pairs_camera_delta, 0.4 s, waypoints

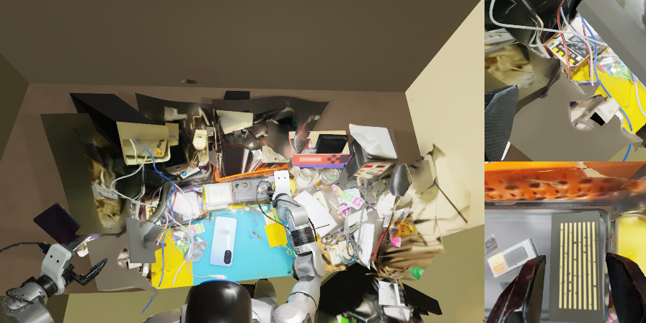R 117 92 1069, -10 -29 95, 99 -7 9, 37. L -379 227 764, 42 -38 82, 86 46 -22, 82. Camera 1055, 2 -41 -91

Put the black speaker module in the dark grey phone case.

R: position x=-11 y=+2 z=-24 rotation rx=-0.4 ry=-2.5 rz=-6.4 grip=+11
